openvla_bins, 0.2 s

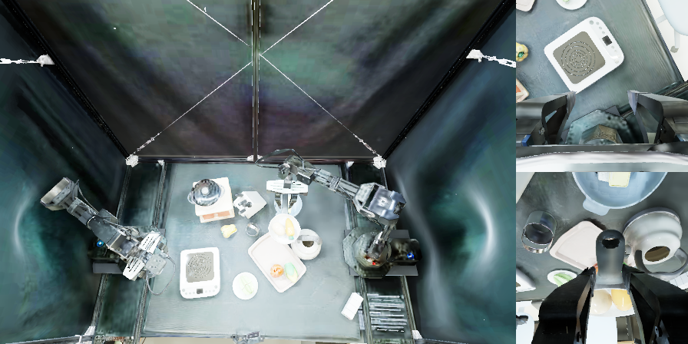R 105 134 1138, -1 73 68, 100 7 -6, 26. L -331 311 988, 32 56 76, -47 79 -39, 63. Camera 1249, 0 -44 -90

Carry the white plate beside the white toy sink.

114 140 122 128 136 145 0 128 128 128 128 128 128 255
